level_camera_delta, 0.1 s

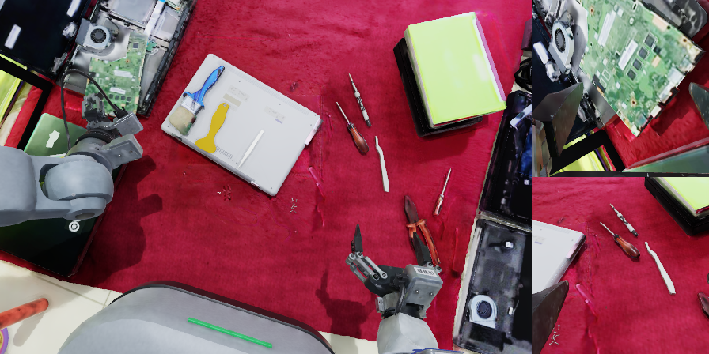R 215 524 -35, 12 58 81, 99 0 -15, 101. L -366 664 240, -22 68 70, 25 74 -63, 79. Camera 758, 0 99 11, 100 0 0

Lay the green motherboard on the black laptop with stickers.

L499507494500502502501
